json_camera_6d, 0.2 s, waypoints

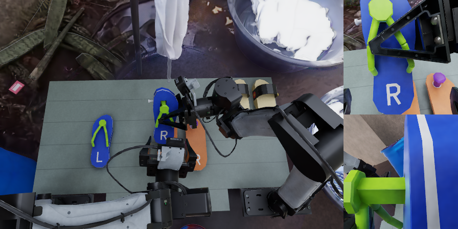R -26 1 631, -98 18 -3, -12 -56 82, 49. L -10 77 608, 2 -74 67, 100 8 6, 97. Camera 883, 2 -31 -95
{"right": {"position": [-0.026, 0.001, 0.631], "rotation": [-0.128, -0.809, -0.573, -0.123, -0.561, 0.819], "gripper": 0.049}, "left": {"position": [-0.010, 0.077, 0.608], "rotation": [0.099, -0.664, -0.741, 0.995, 0.077, 0.063], "gripper": 0.097}}

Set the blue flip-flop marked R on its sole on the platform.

{"right": {"position": [-0.018, -0.004, 0.617], "rotation": [-0.115, -0.906, -0.407, -0.059, -0.403, 0.913], "gripper": 0.008}, "left": {"position": [-0.013, 0.077, 0.611], "rotation": [0.107, -0.663, -0.740, 0.994, 0.073, 0.079], "gripper": 0.098}}
